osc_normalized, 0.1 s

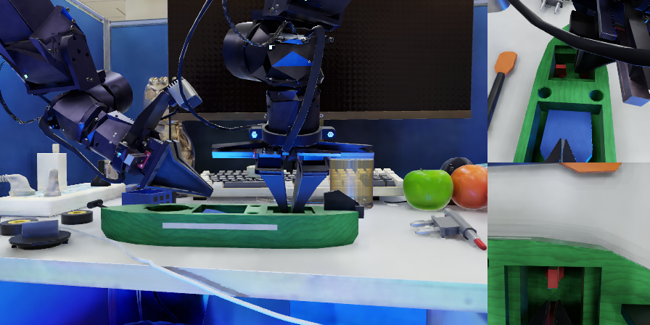R 388 -68 35, 30 -1 -95, -7 -100 -1, 5. L 409 33 63, 0 -87 -49, -100 0 0, 0. Camera -33 -16 111, 100 0 -4, 0 -100 0

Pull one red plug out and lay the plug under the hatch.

[0.006, 0.003, 0.003, -0.002, -0.005, 0.001, 1.00, 0.000, 0.000, 0.000, 0.000, 0.000, 0.000, 1.00]
